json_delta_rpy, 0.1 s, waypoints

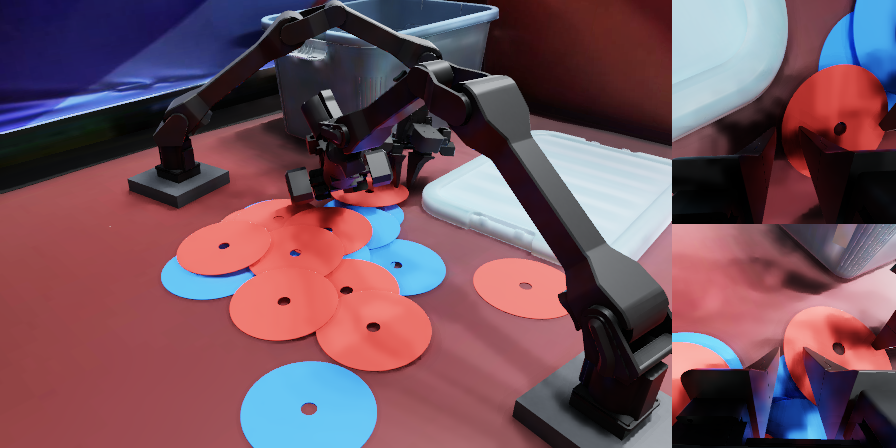R 176 160 24, 46 53 -71, 84 -53 14, 27. L 310 106 17, -26 -9 -96, -90 38 21, 25. Camera -516 -527 499, 62 62 -49, 71 -71 0

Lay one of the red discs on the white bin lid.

{"right": {"position": {"x": -0.1, "y": -0.4, "z": -3.4}, "rotation": {"roll": -0.2, "pitch": -0.1, "yaw": 0.1}, "grip": 0.30}, "left": {"position": {"x": -0.1, "y": 0.1, "z": -1.8}, "rotation": {"roll": -0.2, "pitch": -0.2, "yaw": 0.0}, "grip": 0.30}}
